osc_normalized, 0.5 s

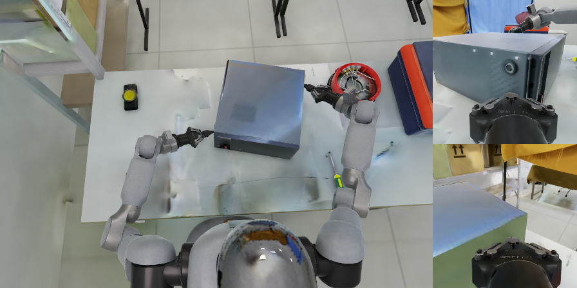R 688 -353 122, 71 57 -42, 63 -78 -1, 0. L 504 63 74, 31 -90 -30, -94 -33 0, 0. Camera 65 59 1228, 31 -1 -95, -5 -100 -1

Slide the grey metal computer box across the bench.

[0.072, 0.034, 0.018, -0.001, 0.004, -0.011, 1.00, -0.001, -0.008, 0.011, -0.008, -0.004, 0.004, 1.00]
